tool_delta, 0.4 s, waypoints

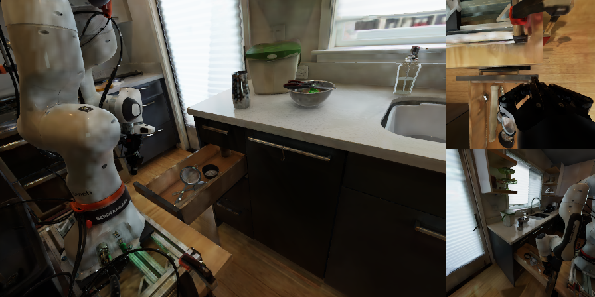R -448 507 764, -16 94 -29, -75 7 66, 0. Camera 370, -6 50 86, 99 13 0

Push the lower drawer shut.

R511499510500503498500
